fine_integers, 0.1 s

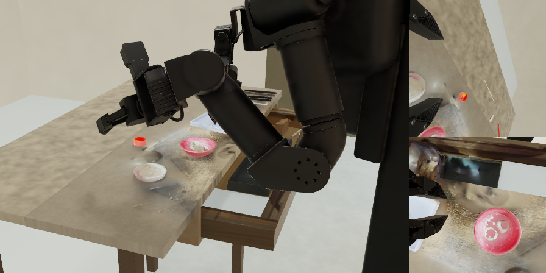R 352 -32 57, 0 0 -100, 84 54 0, 32. L 372 325 135, 78 -24 -57, -28 -96 2, 103. Camera -451 999 542, 60 -71 -38, -76 -65 1
35202,-3220,5690,-15124,-27523,-5,3205,37173,32511,13524,26401,-3697,13678,10300

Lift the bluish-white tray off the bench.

35929,-6598,5808,-17166,-26318,-19,3191,37173,32511,13524,26401,-3697,13678,10300
